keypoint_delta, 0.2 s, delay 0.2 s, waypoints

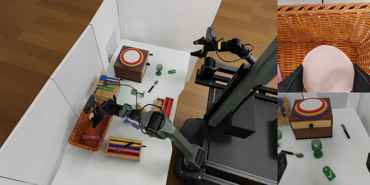R 338 825 820, -87 42 27, 32 6 94, 100. L -254 1004 443, -47 87 16, 30 -1 95, 57. Camera 1107, 0 85 52, 100 0 0

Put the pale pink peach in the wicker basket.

R500500500 L495518493496502488502500509
